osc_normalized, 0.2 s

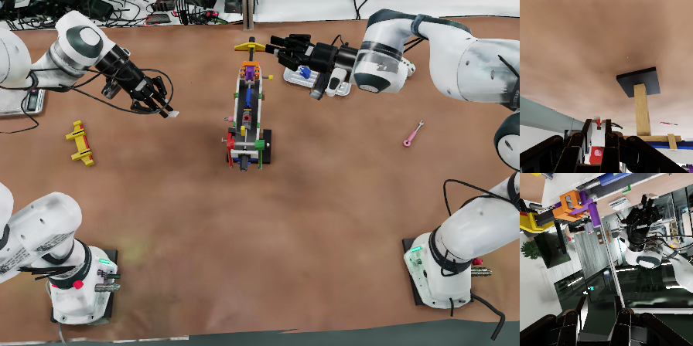R 496 -49 409, 38 92 -2, -90 38 23, 39. L 421 269 223, -41 -64 -65, 87 -49 -6, 21. Camera -271 20 1221, 43 -2 -90, -4 -100 0

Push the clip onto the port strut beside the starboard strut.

[0.000, 0.000, 0.000, 0.000, 0.000, 0.000, 0.11, 0.041, -0.099, 0.067, -0.059, 0.045, 0.027, 1.00]
